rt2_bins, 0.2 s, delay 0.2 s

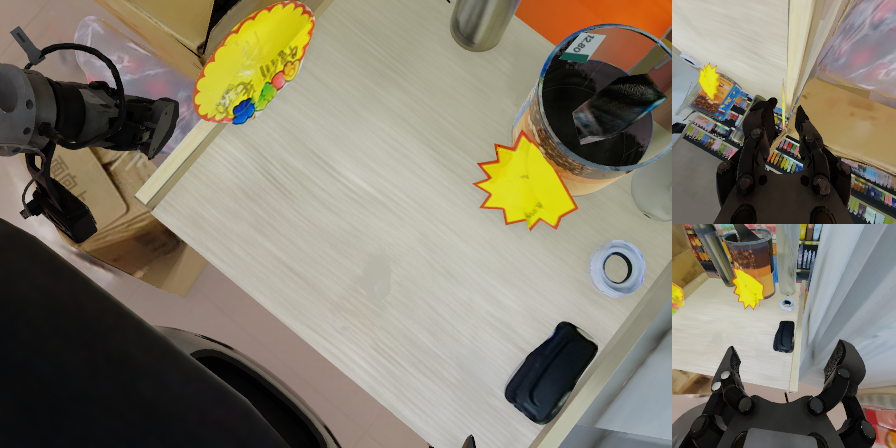R 252 -244 143, 96 14 -26, 15 -99 2, 121. L 292 266 102, 51 -36 -78, -1 91 -42, 22. Camera 210 -40 1023, 12 10 -99, 63 -78 0

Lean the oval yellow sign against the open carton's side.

0 128 128 128 128 128 128 0 129 128 127 128 128 128 204
